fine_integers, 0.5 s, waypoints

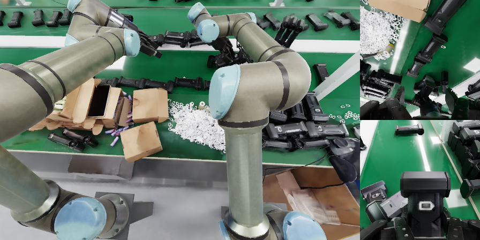R 745 -211 105, -10 -68 -72, -99 13 2, 51. L 633 150 255, 10 -70 -70, 92 34 -20, 66. Camera 69 7 766, 43 6 -90, 6 -100 -3
74547,-21103,10512,16451,-18625,6390,5087,63311,15022,25452,13525,21135,-7888,6561

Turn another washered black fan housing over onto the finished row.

64681,-23684,14512,16743,-17290,755,1094,62487,11969,25452,15189,19035,-6713,6559
